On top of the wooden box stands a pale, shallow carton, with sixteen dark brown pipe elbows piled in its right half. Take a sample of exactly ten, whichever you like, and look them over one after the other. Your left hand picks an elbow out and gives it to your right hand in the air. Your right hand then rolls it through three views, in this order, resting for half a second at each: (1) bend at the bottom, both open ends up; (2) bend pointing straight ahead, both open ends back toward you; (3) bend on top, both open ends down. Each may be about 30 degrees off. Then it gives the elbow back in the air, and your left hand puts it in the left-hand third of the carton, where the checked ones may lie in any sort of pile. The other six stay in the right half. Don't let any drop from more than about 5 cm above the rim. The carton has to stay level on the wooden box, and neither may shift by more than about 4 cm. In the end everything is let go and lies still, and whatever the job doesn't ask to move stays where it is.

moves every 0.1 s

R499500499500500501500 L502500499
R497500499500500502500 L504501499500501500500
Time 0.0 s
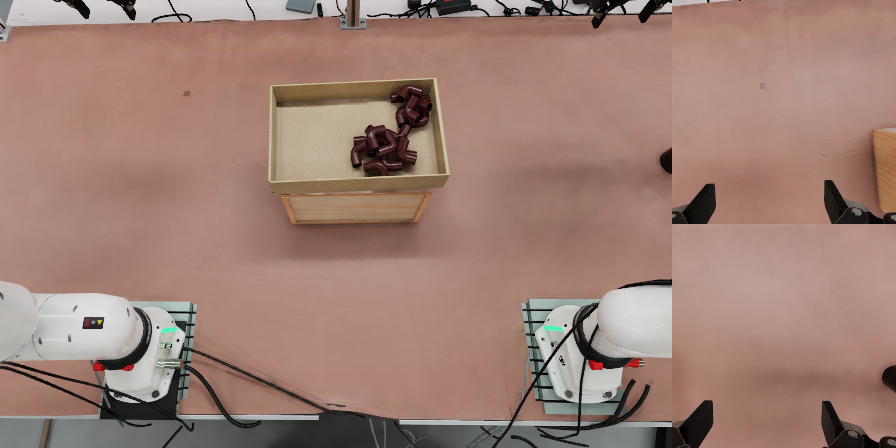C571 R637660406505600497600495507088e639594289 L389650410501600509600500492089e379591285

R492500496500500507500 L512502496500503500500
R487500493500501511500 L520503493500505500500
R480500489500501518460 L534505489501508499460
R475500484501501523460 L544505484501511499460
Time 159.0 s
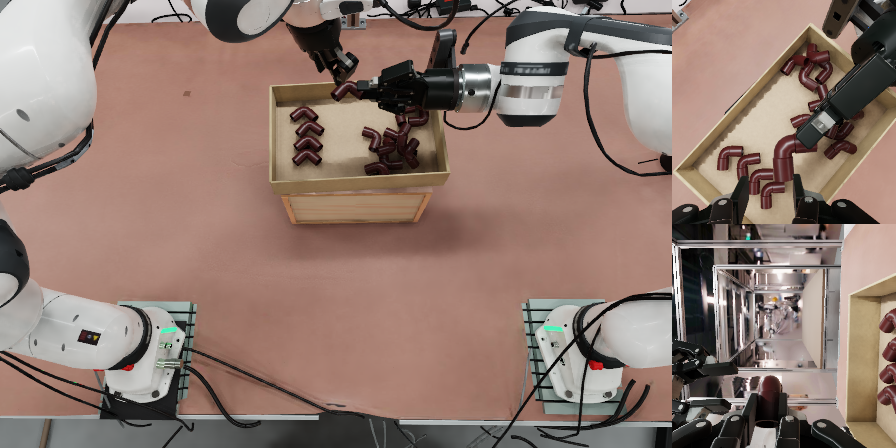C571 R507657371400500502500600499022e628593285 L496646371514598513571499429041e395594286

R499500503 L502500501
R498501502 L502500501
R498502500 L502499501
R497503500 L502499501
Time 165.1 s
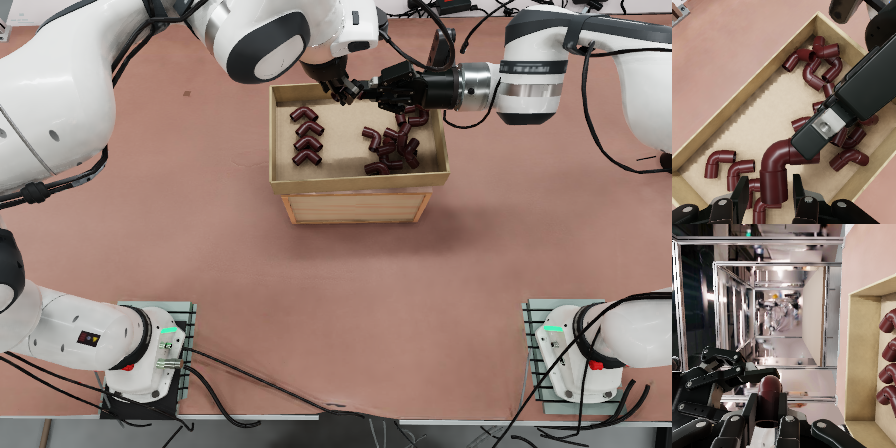C571 R507658371400500500500600500021e627594286 L498660370513598518573502432041e395593284

R499499502 L502502503500500499460
R499499502 L502502503500500499460
R499499502 L502502503500500500460
L500503502499500500476
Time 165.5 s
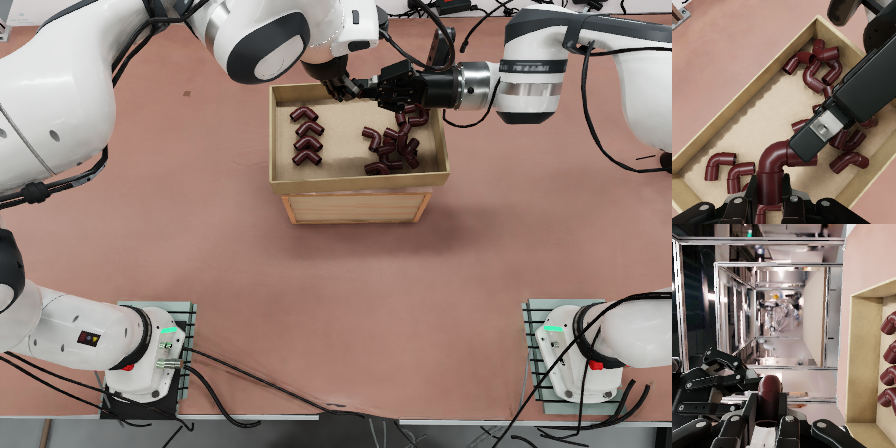C571 R507658372400499501499600500022e627594286 L498659371514597518573502432023e395593284

L500503501499500500478
L501503501499500500478
L501503501499500500478
L501502501
L501502501
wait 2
R501498499
R501498499
R501498499
R500498499
R500498499
R500498498
R500498498
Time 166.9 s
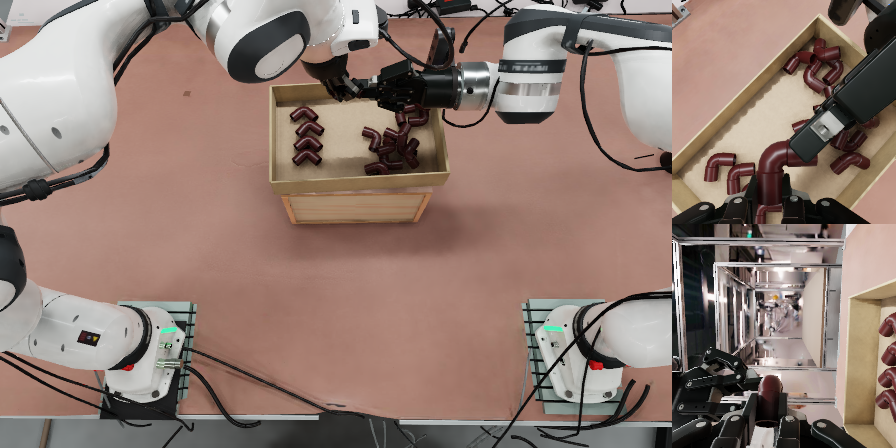C571 R507658372400499501499600501022e627594287 L498660371514597518573502432023e395593284

R500497498
R500497498
R500498498
R500498498
R500498497
R500498497
R500498497500499500519
R500498497500499500519
R500499497499499500519
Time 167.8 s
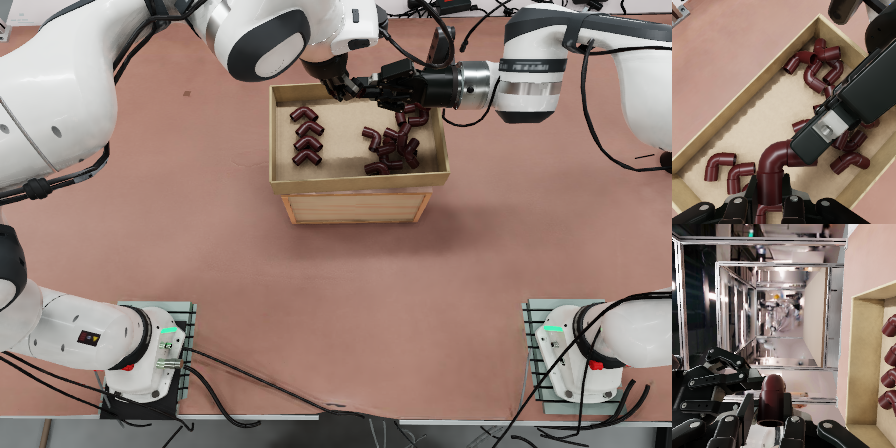C571 R507657372400499500499600502034e627594287 L498660371514597517573502432023e395593285

R500501498499500499512
R501505499 L500498499
R501505499 L500498499
R501505499 L500498499
R501505499 L500498499
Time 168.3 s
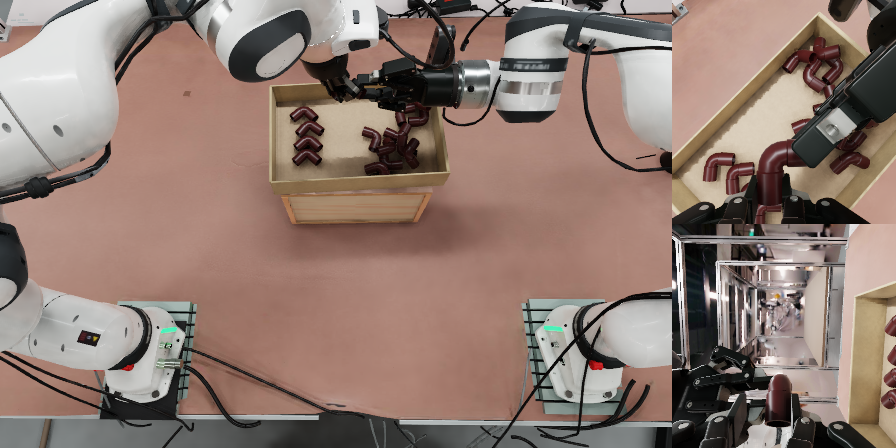C571 R507656372400499500499600501040e627594286 L498661371514598517573501432023e395594285

R501505499 L500498499
R501504500 L500498500
R501504501 L500498500
R502504502 L500498500
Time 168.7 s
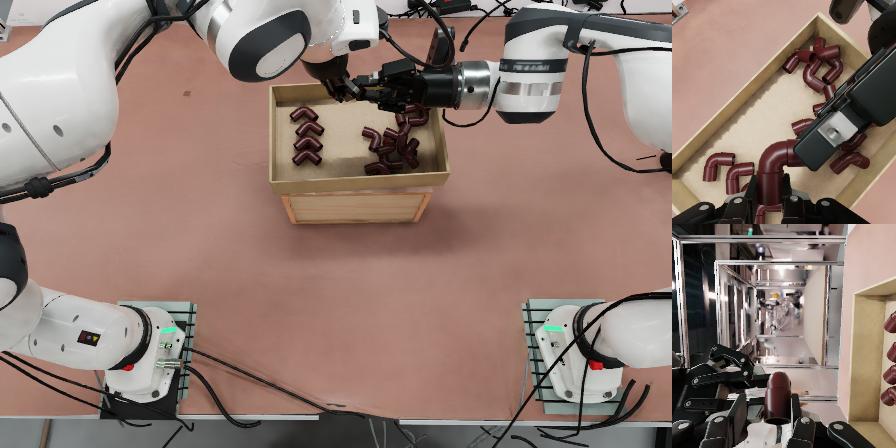C571 R507657371400499500499600500040e627594286 L498661371514598517573501432023e395594285

R503504502 L500498500
R515503502 L499499499
R527501502 L498500498
R546500502 L487512487497500500490
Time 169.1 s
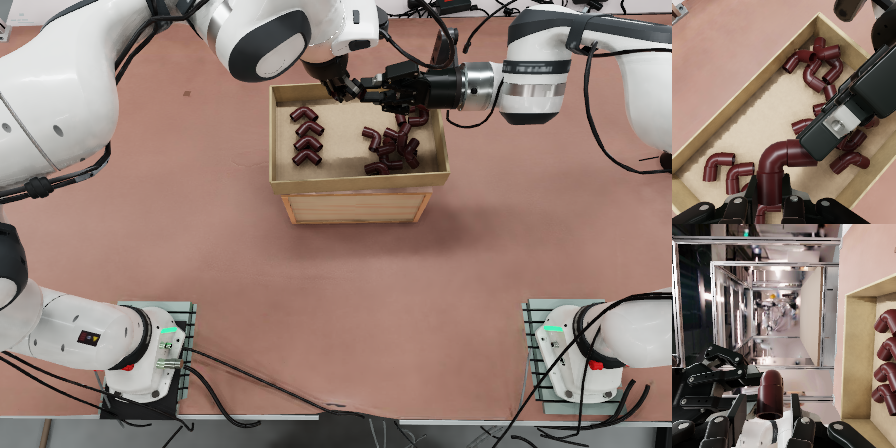C571 R510659371400501500501600500040e628593285 L498661371514598517573501432023e395593285

R561497502 L476523477494500500490
R577496501 L461539463491500500490
R587495499 L448548455490501499490
R593495497 L441555453491501499490
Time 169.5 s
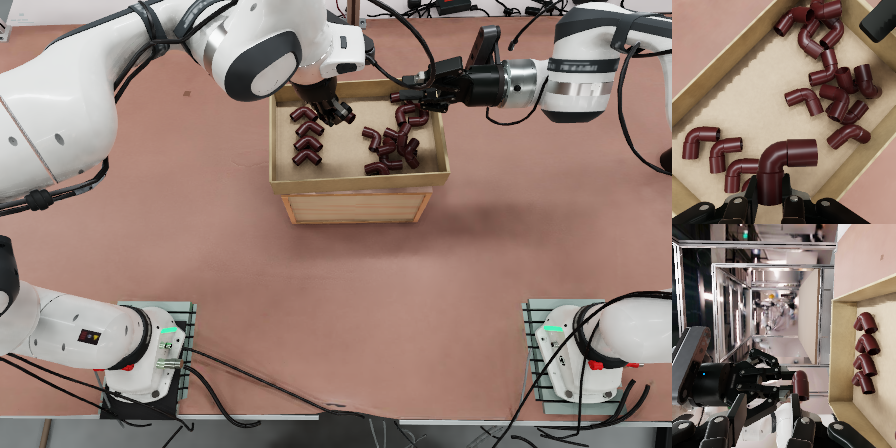C571 R532659372400502500502600500040e633591279 L491673363513599506573495432023e393592280

R595495496 L439558454492500499490
R590495496 L451549464495500498490
R584495497 L465540475498500498490
R562495498 L479523486
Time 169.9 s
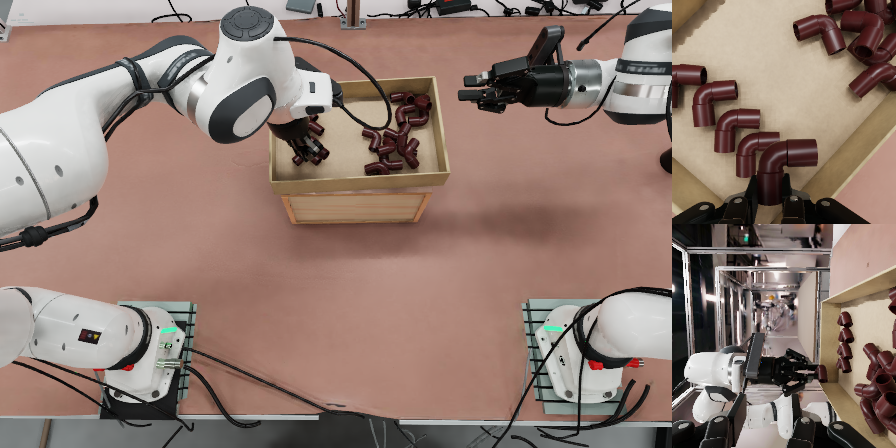C571 R559659371400501501501600500040e638590274 L479689354511599500573492432023e390590271

R542495498 L489512492500500497490
R520496498 L494502495500500496490
R507496498 L496497496500500496490
R501496498 L496496496500500496490
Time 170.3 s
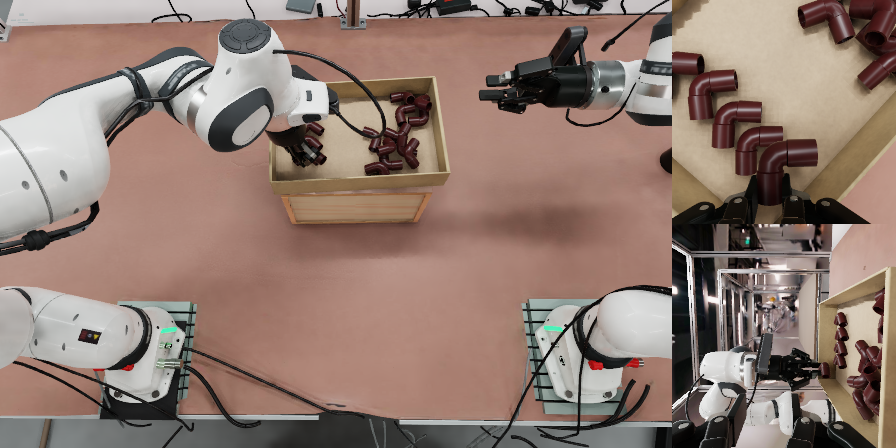C571 R567659371400501501501600500040e640590273 L478692353511599500573492432023e390590271

R501495499 L496496496500500497490
R501495499 L496496496500500497490
R501496499 L496496496500500497490
R501496500 L495499497
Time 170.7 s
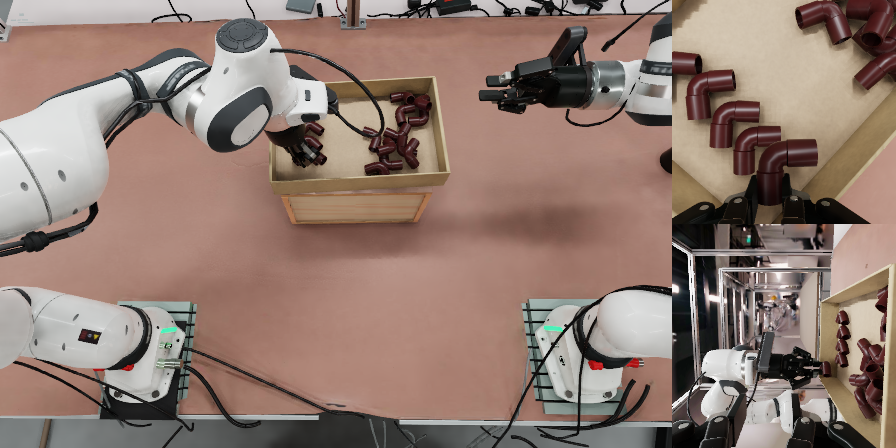C571 R567658371400500501500600500040e640590273 L478692352513599499573490432023e390590270

R502497501 L495503497
R502498501 L496512498
R502499502 L498520498
L500521498
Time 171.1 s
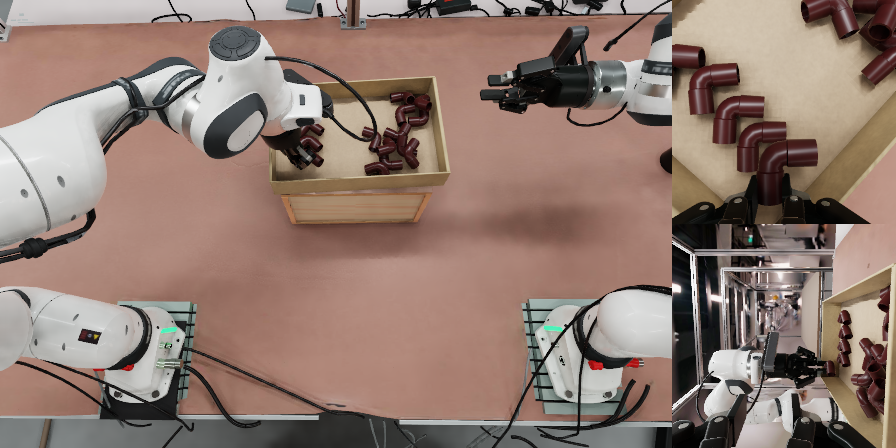C571 R567658371400499501499600500040e640590273 L476694352513599501573491433023e389590269

L502518498
L504512498
L506507499
L508505499499501499514
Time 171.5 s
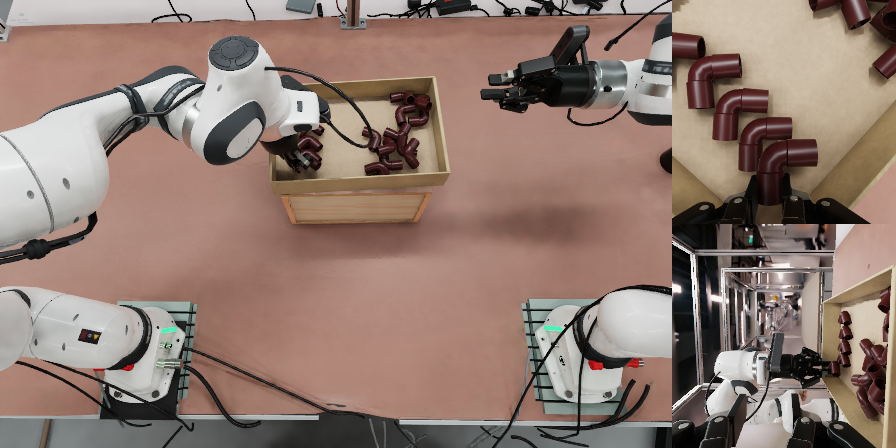C571 R567658371400499501499600500040e640590273 L475697352513599501574491433023e389590269

L508504499499501499513
L508504499499501499513
L507504499499501499508
L507504499
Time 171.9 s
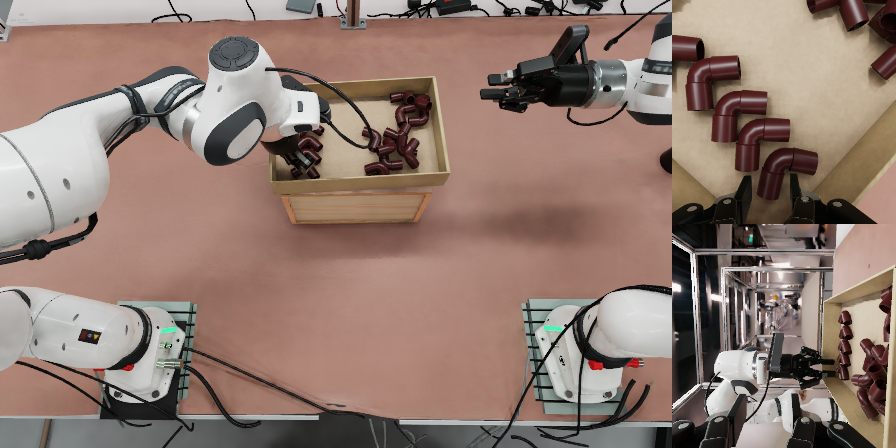C571 R567658371400500500500600500040e640590273 L475697352514599501573491432036e389590269

L506504499
L505504500
L504503500
L503501501
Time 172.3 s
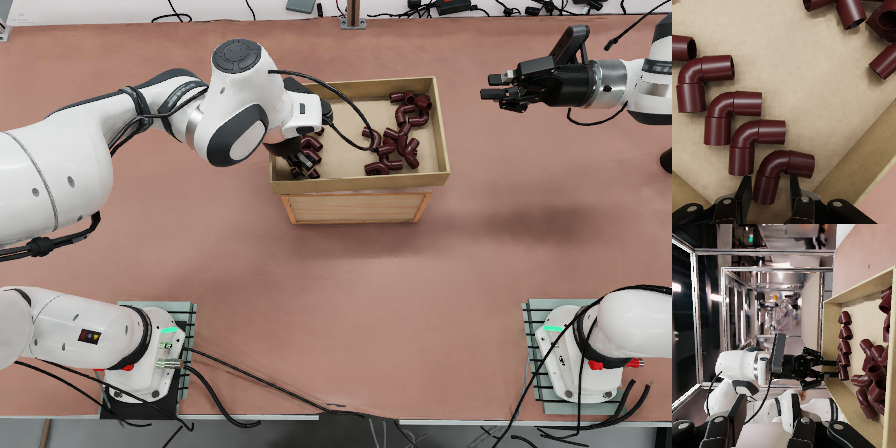C571 R567658371400500501500600501040e640590273 L476699352514599501573490432036e390590270

L502499501
L502497501
L501496501
L501495501
